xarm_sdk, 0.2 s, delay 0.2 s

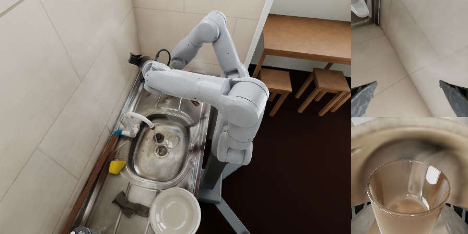R 323 -377 51, 3 -19 -98, 99 17 0, 67. L 450 -109 460, 52 -79 -32, 80 33 50, 82. Camera 156 585 1024, 12 -57 -81, -98 -19 0
right.set_servo_cartesian([323.5, -377.5, 50.7, -179.8, 10.9, 99.5])
right.set_gripper_position(685)
left.set_servo_cartesian([449.7, -109.0, 459.7, 122.3, 53.6, 60.2])
left.set_gripper_position(846)

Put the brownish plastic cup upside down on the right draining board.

right.set_servo_cartesian([324.1, -377.6, 66.3, -179.8, 10.9, 99.5])
right.set_gripper_position(266)
left.set_servo_cartesian([449.7, -109.1, 459.7, 122.5, 53.6, 60.3])
left.set_gripper_position(847)
